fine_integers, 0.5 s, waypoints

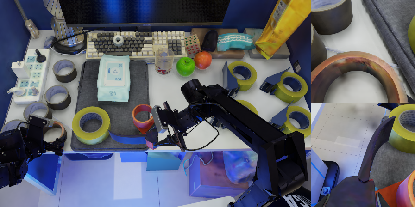R 278 -104 139, -11 81 -57, 99 11 -4, 44. L 398 236 30, 70 -39 -60, -48 -88 1, 87. Camera -14 -3 858, 49 -15 -86, -20 -98 6
27759,-10370,13940,-15496,-16918,-7673,4428,39841,23605,2982,25420,-6447,12668,8721

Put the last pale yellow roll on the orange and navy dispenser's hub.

27761,-10381,13928,-15485,-16935,-7689,0,37621,23440,8832,25461,-7004,12155,8780
